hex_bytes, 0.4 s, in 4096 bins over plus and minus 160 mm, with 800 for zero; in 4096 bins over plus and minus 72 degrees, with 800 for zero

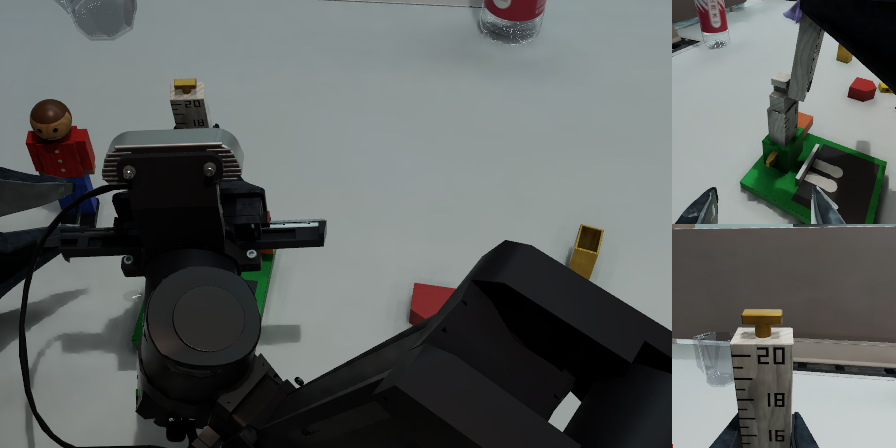R -96 461 448, -5 -13 99, 100 -1 5, 22. L -204 525 442, 90 21 38, 39 0 -92, 44. Camera 623, 0 77 63, 100 0 0

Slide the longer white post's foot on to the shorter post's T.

7F87D1807800800800FFF8008008008008008007C1
